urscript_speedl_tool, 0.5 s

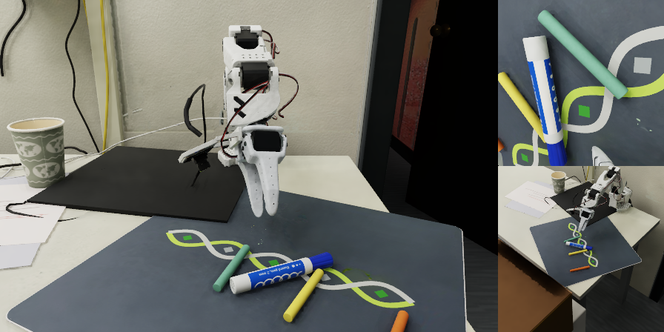R 18 197 392, 5 86 -50, -27 50 83, 38. Camera 265, 0 36 93, 100 -1 0

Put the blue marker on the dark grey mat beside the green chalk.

speedl(in_tool([-0.005, -0.026, 0.033, -0.04, -0.03, -0.07]), a=5)
rq_move(174)
